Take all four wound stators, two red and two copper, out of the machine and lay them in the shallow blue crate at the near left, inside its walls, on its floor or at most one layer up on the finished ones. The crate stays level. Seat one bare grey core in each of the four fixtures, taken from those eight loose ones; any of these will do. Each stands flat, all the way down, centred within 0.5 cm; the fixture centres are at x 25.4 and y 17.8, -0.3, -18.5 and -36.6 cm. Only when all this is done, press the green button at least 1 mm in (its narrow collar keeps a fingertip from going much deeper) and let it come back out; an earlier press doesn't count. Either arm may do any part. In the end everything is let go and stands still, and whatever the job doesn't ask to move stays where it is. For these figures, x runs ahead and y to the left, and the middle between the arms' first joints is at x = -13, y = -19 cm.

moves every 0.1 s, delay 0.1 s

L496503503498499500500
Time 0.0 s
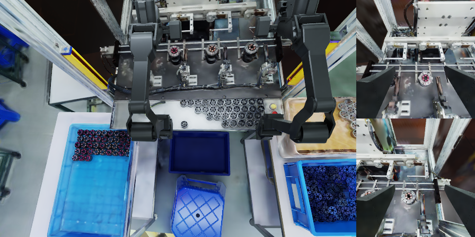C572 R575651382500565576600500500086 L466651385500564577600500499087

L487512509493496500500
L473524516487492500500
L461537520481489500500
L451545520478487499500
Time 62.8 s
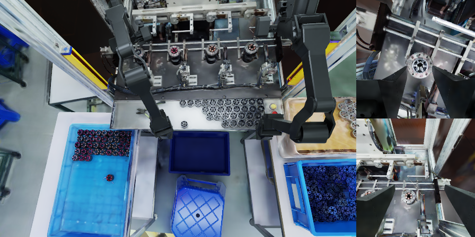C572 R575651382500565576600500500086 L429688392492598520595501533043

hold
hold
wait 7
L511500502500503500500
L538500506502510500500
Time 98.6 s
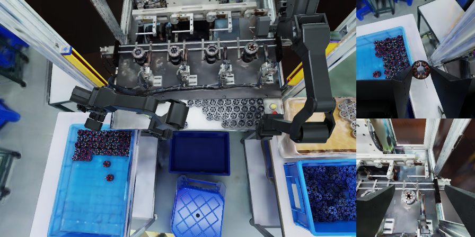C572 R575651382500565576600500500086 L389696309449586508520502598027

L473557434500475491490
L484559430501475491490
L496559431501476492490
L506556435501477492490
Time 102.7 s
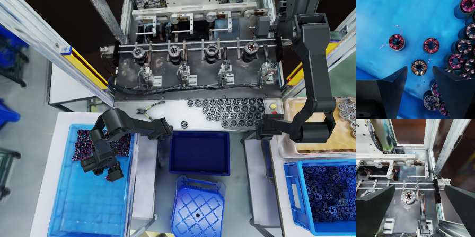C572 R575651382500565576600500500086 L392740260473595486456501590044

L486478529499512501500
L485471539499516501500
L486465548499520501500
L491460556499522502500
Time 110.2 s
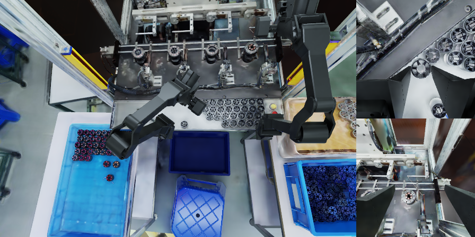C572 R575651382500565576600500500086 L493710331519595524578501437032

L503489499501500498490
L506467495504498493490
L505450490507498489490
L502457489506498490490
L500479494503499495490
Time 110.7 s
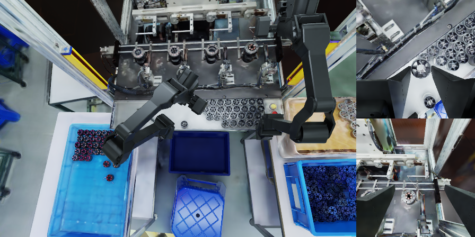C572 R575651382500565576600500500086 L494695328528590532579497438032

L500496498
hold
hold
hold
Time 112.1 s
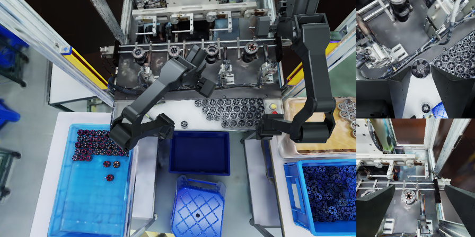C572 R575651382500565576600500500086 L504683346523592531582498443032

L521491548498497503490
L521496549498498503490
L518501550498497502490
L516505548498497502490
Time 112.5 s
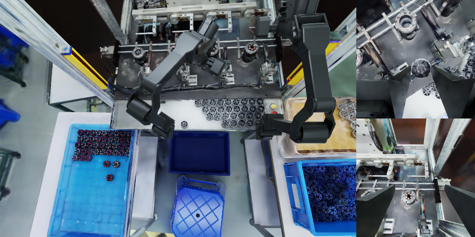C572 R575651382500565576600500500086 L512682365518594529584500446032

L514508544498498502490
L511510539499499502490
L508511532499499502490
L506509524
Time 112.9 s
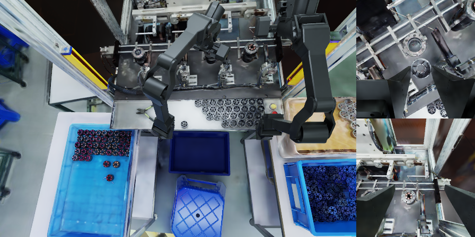C572 R575651382500565576600500500086 L516686381515595527586501448032

L503506515
L501503506
hold
hold
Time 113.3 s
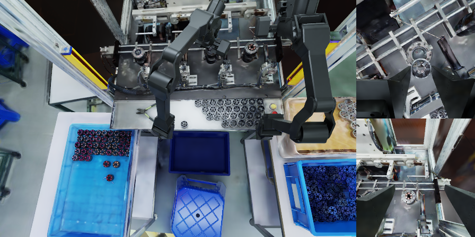C572 R575651382500565576600500500086 L517688385515595526586501448032

hold
hold
R500500500500500500460 L503502505
R500500500500500500460 L506503510
R500500500500500500472 L507504512
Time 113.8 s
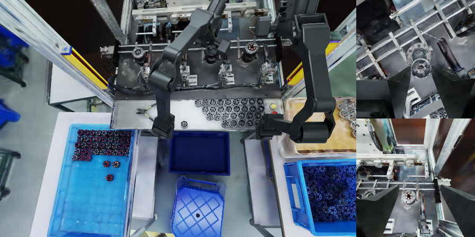C572 R575651382500565576600500500050 L518688386515595526586501448032

R500500500500500500494 L507503511
R500500500500500500509 L505505508
L504506507
L502507504
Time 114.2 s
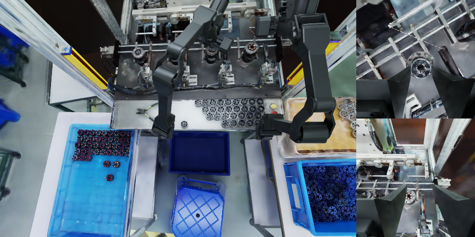C572 R575651382500565576600500500044 L520690390514595526586501448032

L500507501
L499507500
L500507499
L500506500
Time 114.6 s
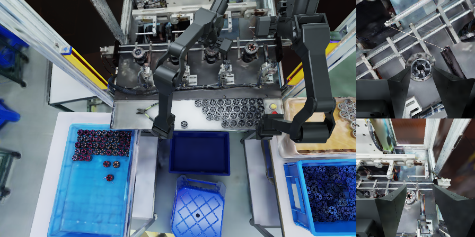C572 R575651382500565576600500500044 L520693390514595526586501448032

L500506500
L500506500
L500506500
L500503500499499500514
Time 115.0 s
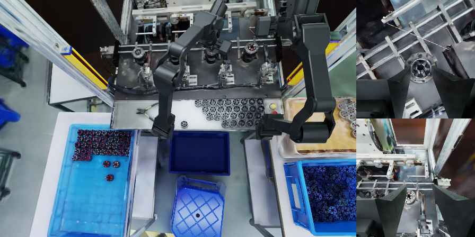C572 R575651382500565576600500500044 L520695390515595527586501448032

L500501500499499500513
L500500500500500500513
hold
hold
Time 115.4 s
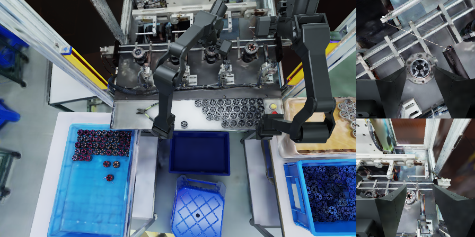C572 R575651382500565576600500500044 L520695390515595526586501449044

hold
L500497500
L500494500
L501492500
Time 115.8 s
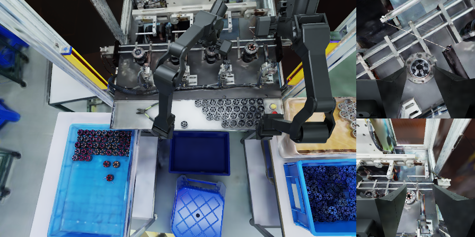C572 R575651382500565576600500500044 L520695390515596526586501449044

L500493500
L500493500
L501493500
L501494500
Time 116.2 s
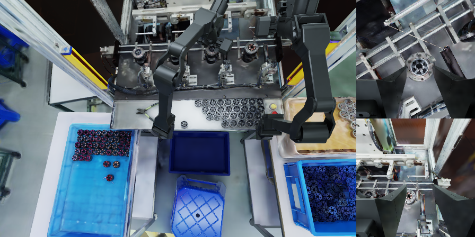C572 R575651382500565576600500500044 L520692390515596526586501449044

L500495500
L500494500
L500495500
L500495501
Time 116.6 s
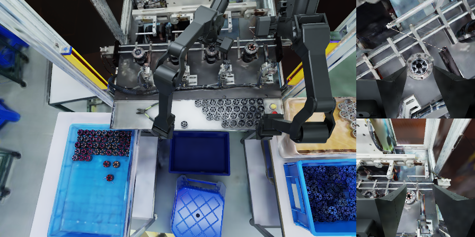C572 R575651382500565576600500500044 L520690390515596526586501449044

L500495501
L501494500
L500494500
L500495500
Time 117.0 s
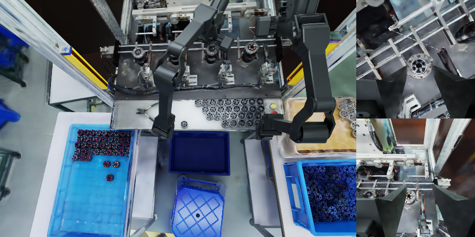C572 R575651382500565576600500500044 L520688390515596526586501449044

L500495500
L501497500
hold
hold
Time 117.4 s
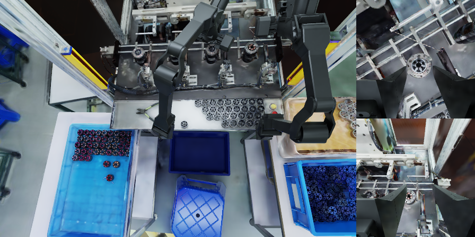C572 R575651382500565576600500500044 L520687390515595526586501449044

hold
R496497495500498499500
R490493485500496498500
R488492483501495498500
R493494490501497499500
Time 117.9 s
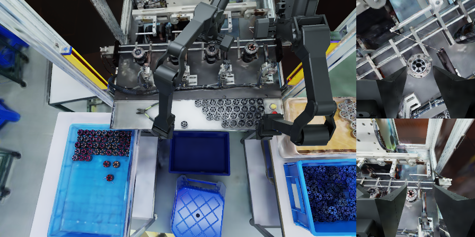C572 R572649378497564576600499504044 L520687390515595526586501449044

R499498497
hold
hold
hold
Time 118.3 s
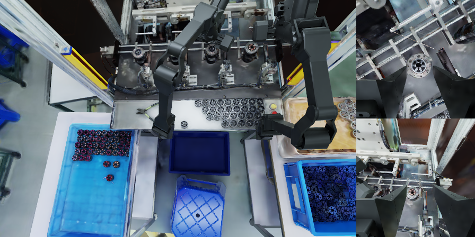C572 R571649377497564577600499505044 L520687390515595526586501449044

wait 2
R495501497499498500500
R483504486496494500500
R468508470493488500500
R458511454491483499500
R457515440489480498500
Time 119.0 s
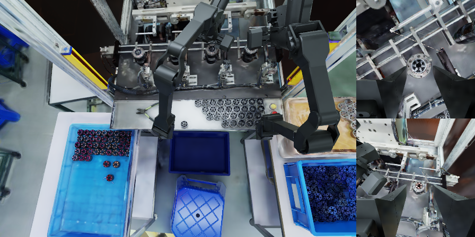C572 R560651366486570570598499520044 L520687390515595526586501449044

R462518430487478497500
R471519425486476496500
R483519426487477495500
R495518431489479494500
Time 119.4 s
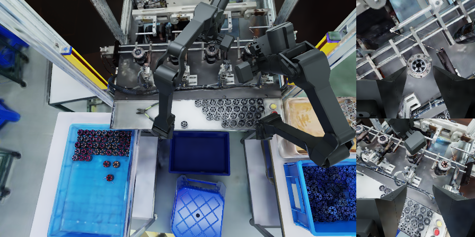C572 R549658337472582549587500550044 L520687390515595526586501449044

R503516442491481494500
R506512457493486495500
R505508475496491497500
R502503490499496499500
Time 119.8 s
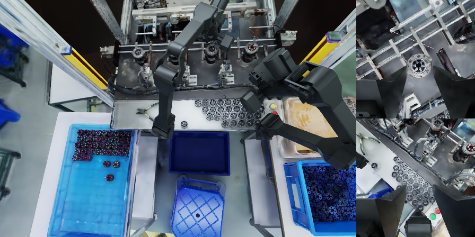C572 R550662318469589534575501566044 L520687390515595526586501449044

hold
hold
hold
hold
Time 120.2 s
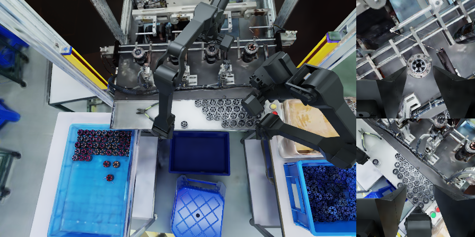C572 R550663318469588534574500567044 L520687390515595526586501449044

L509499502501502499500
L535497507504506497500
L567496508507512495500
L589495503509516493500
L593496495510516492500
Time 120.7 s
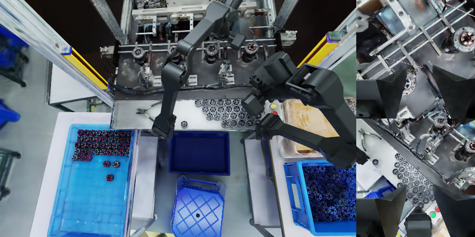C572 R551663318469588534574500567044 L543687393524592531578501437044

L583497489508514492500
L555499489505510495500
L522500495502504498500
L504500500
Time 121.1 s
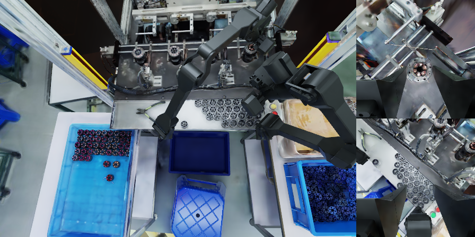C572 R551663318469588534574500567044 L566687390535587533568501427044

hold
hold
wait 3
L499506501
L500512500
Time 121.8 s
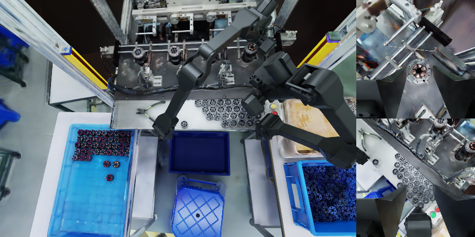C572 R551663318469588534574500567044 L566687390535587534568501427044

L499516500
L499515500
L500512500
L500511500
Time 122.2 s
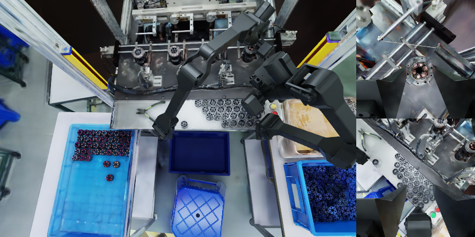C572 R551663318469588534574500567044 L566693390535587534568501427044

L500507500
L500505500
L500503500500500500460
L499502500500500500460
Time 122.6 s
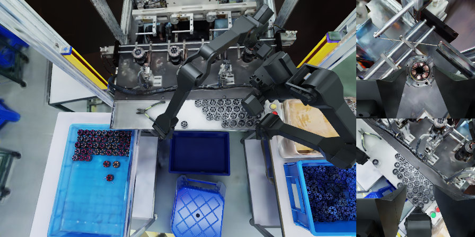C572 R551663318469588534574500567044 L566695390536587534568501427030

L499502500500500501470
L499502500499500501473
L500502500500500500473
L500502500500500500473
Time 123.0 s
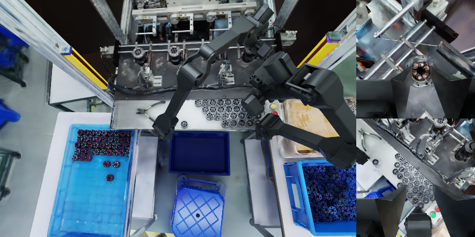C572 R551663318469588534574500567044 L566695390536587534568501427028

L500496499
L500491500
L500487500
L500483500
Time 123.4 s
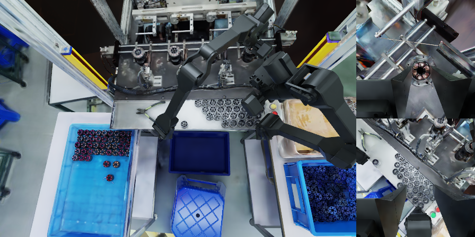C572 R551663318469588534574500567044 L566693390534588533568501427028

L501482500
L501483500
L501487500
L501493500
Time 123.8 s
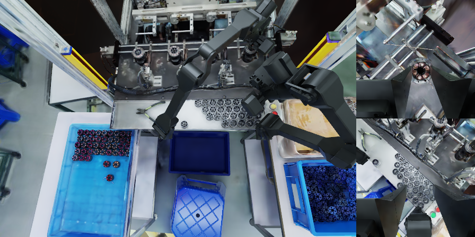C572 R551663318469588534574500567044 L566687390535588533568501427028

L501498500
L501498499
L501498499
hold
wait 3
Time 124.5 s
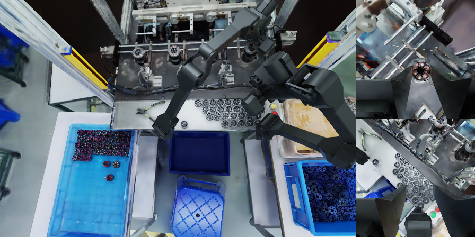C572 R551663318469588534574500567044 L566687390535588533568501427028

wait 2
L496498503
L485495507500497500490
L469489514500494500490
L453484519500491501490
L437479521500489501490
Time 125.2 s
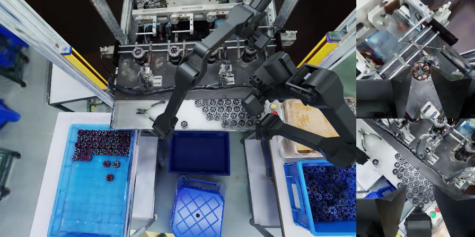C572 R551663318469588534574500567044 L555683395532587536573501432028

L424475519499486501490
L412474514499484501490
L402473507499482502490
L396474497499480502490
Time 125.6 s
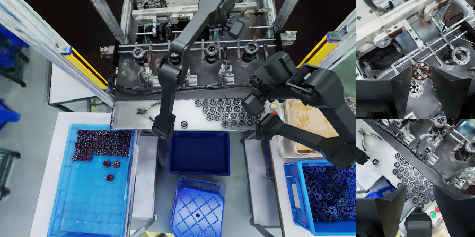C572 R551663318469588534574500567044 L521672401522588542587502450028

L393477485499478502490
L393480472499477501490
L397483460499477501490
L405488447498476501490
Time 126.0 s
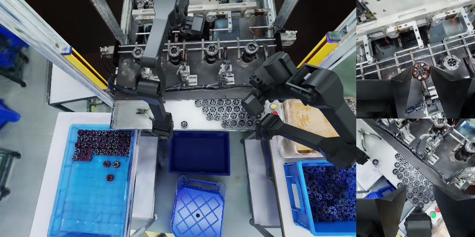C572 R551663318469588534574500567044 L478662390506589545598503480028

L416493437498476502490
L429500430498476501490
L441504426498476501490
L454509425498476501490
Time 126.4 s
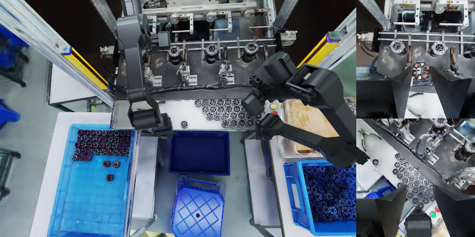C572 R551663318469588534574500567044 L448660363490590543599504514027

L467513426498477501490
L478517431498478500490
L488519437498480500490
L496521445499481500490
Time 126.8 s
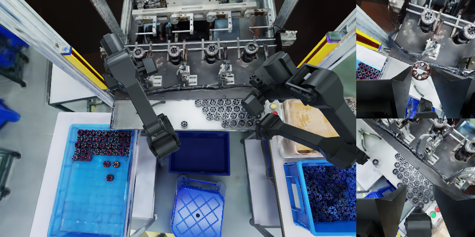C572 R551663318469588534574500567044 L439665334477591535590506544027

L501521452499483500490
L504521460499485499490
L505519468499487499490
L506515477499490500490
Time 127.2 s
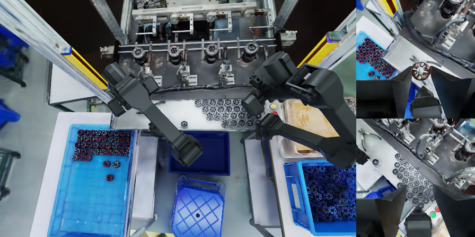C572 R551663318469588534574500567044 L440673318470591529578506562027

L505511484499493500490
L503507491499495500490
L501503496
hold
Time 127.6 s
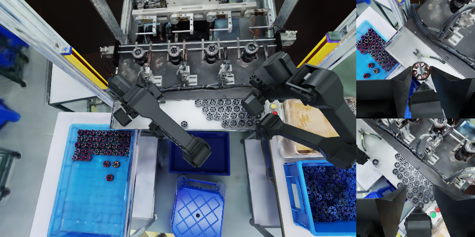C572 R551663318469588534574500567044 L442676313467590527573507568027

hold
hold
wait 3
L497500501
L491499504501498500490
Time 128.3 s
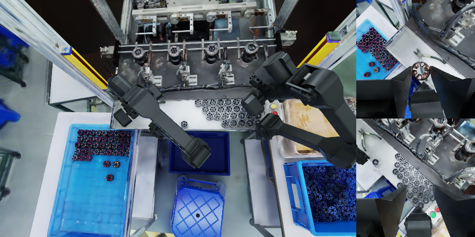C572 R551663318469588534574500567044 L442676313466590526573507568027

L481499508501494500490
L471499510501491500490
L460500511501488500490
L451502510501486500490
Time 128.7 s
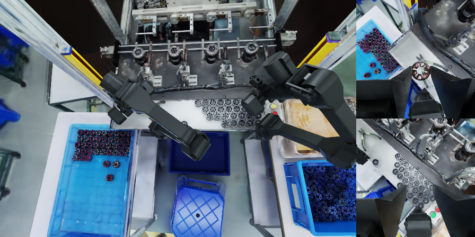C572 R551663318469588534574500567044 L431675317464590524565506576027

L442506507501484501490
L435510501502482501490
L429517493502481501490
L425522483502479501490
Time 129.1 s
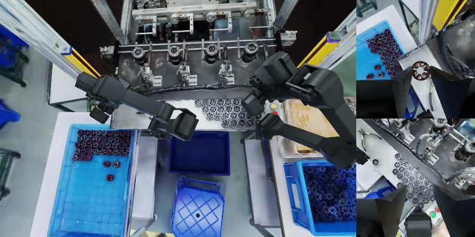C572 R551663318468588534574500567044 L406681317460590515545505589027

L425529473501478501490
L427535462501478502490
L432542452501478502490
L439547443502478502490
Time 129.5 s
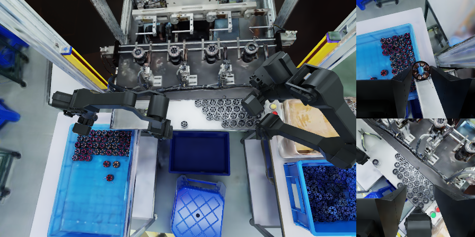C572 R551663318468588534574500567044 L377695303455589504516504599027

L448550438502478502490
L459553433501479502490
L470554432501480501490
L481553433501481501490
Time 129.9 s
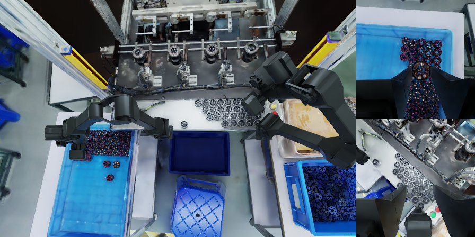C572 R551663318468588534574500567044 L360717277454588492487502599027

L490550437501483502490
L497546445500485502490
L502541453500487501490
L504533463500489501490
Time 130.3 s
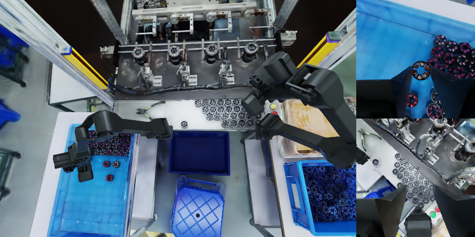C572 R551663318468588534574500567044 L359736255455588482465502594027

L505524473500492501490
L503513484500496501490
L501506494
hold
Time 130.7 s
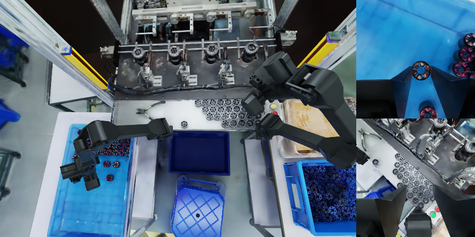C572 R551663318468588534574500567044 L361742247456587478458501591027

hold
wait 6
L500504500
L501509500
L500509500
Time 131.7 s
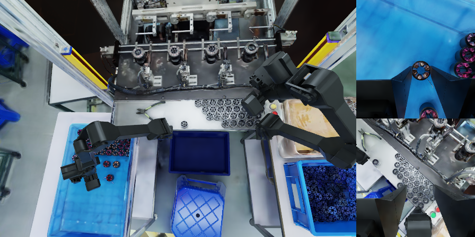C572 R551663318468588534574500567044 L361744247456587478458501591027

L500508500
L500506500
L500505500
L500503500500500500517
